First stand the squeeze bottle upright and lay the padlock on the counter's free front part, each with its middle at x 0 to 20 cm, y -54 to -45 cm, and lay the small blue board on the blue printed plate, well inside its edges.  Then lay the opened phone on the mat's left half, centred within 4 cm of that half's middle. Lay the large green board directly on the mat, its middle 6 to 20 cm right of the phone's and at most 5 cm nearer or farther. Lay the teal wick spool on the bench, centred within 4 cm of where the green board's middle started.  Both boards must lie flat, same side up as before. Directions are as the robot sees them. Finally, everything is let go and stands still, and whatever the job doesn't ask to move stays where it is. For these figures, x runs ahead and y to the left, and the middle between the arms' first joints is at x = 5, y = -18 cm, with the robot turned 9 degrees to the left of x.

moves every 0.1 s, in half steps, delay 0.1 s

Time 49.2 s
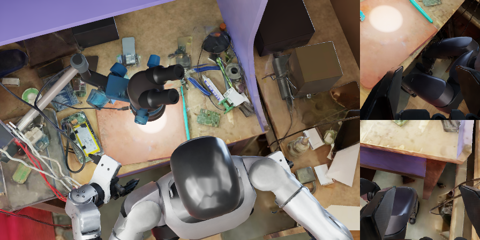C575 R556803305465567565588500548068e580736250 L470782292557567547576477440056e455754229

R449506540501486502500 L515562542505500491500
R454506537501486502500 L512556539505496491500
R455508533499482502500 L504552545508492494500
R454510537498476501500 L498550553515484498500e499534520
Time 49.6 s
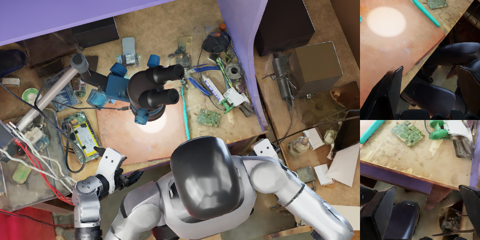C575 R547804314457563565583498556068e584744255 L471792299560563550576476440056e452760233

R457510534497476503500 L494542550517484498500e503532518
R461512527494474500500 L492538552519482499500
R462514525494470500500 L485536562522478502500
R470512519494474500500 L488528551518482503500
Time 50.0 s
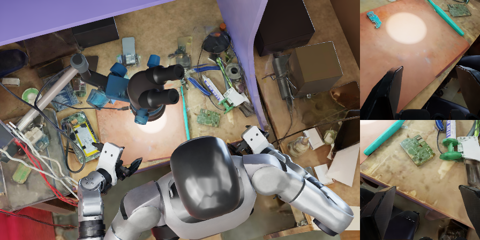C575 R540804322447561558573497569068e587752264 L469800309552557564583482448056e453767237

R475516516492474498500 L488530551519484505500
R476516518492472498500 L486530558523482506500
R481514516492474498500 L487526553521484506500
R482516514492474498500 L489524547519486505500
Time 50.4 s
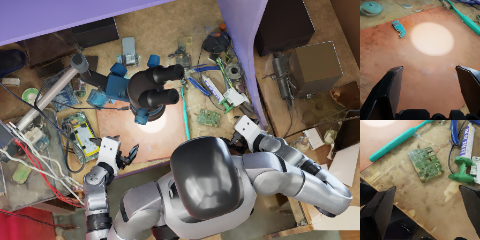C575 R534805327437562548559498581068e589757274 L465806319542550576590490457056e457774241

R479516517495472496500 L492520545517486507500
R481514517495474496500 L495514542517488505500
R486514515493476496496 L498508529512494503500
R488514513495480496500 L502502521510496503500
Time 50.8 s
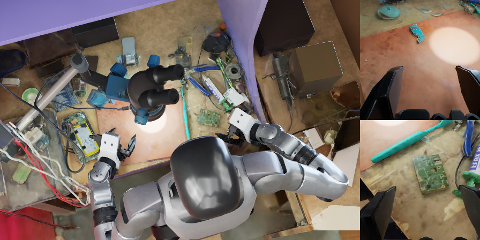C575 R530807331431563535545499589068e589760283 L462811326533545583594496465056e460779245

R488512513497482497500 L503498519510498503500
R491510510497484495500 L505496518508498502500
R495508509499488496500 L506494514508500500500
R497508510499490496500 L509492511506502500500
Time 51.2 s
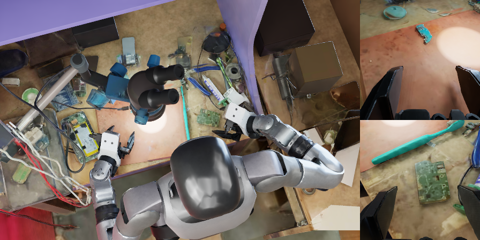C575 R526808333428564526535501594065e588762289 L461812328529543585595499469056e461781247

R497506512499490498500 L510490509506502500500
R494504515501488498500 L512488508506504500500
R494504513501488498500 L510486507504504499500
R497502510501492498500 L510488507
